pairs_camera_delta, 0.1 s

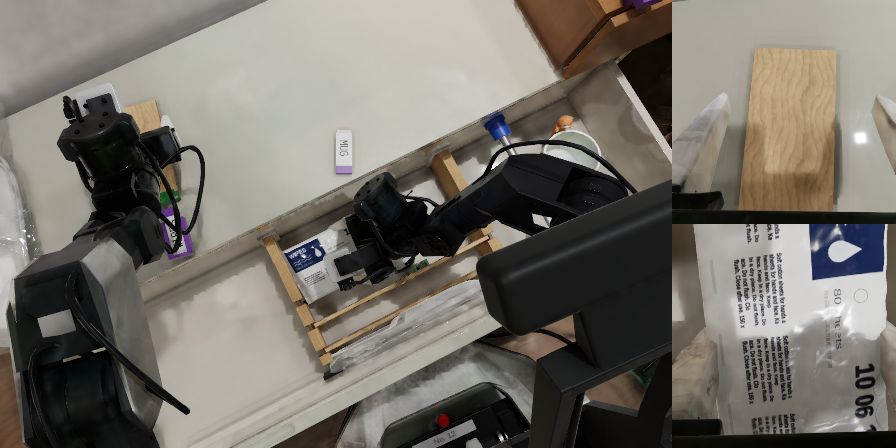R 16 50 914, -55 18 82, -39 -92 -7, 85. L -282 -125 733, -28 -55 78, 94 -33 10, 91. Camera 762, 0 -19 -98

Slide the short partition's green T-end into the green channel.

R: position x=-6 y=-4 z=+0 rotation rx=+0.3 ry=-0.9 rz=+0.1 grip=-40 | L: position x=+0 y=+0 z=+0 rotation rx=+0.1 ry=-0.1 rz=+0.0 grip=+1
